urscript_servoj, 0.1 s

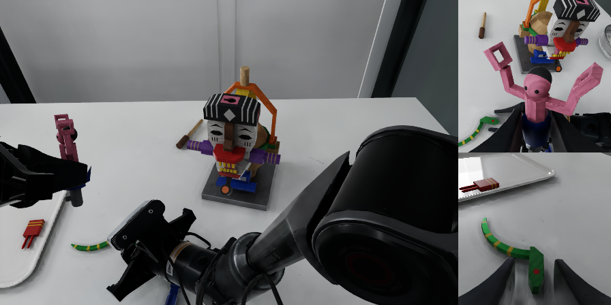R joints 57 130 -60 3 -46 -5, 308 147 25, 57 74 -36, 80 -59 7, 29. L joints -9 51 -37 -44 37 36, 243 156 239, 62 -51 -59, -46 -85 25, 23. Camera -2 -21 470, 76 1 -65, 0 -100 -1
servoj([0.9924, 2.2769, -1.0457, 0.0537, -0.7952, -0.0813]) # right
rq_move(180) # right
servoj([-0.1615, 0.8864, -0.6534, -0.7673, 0.6529, 0.6288]) # left
rq_move(196) # left

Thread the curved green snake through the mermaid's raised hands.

servoj([0.9938, 2.2964, -1.0768, 0.0702, -0.7657, -0.0817]) # right
rq_move(179) # right
rq_move(255) # left
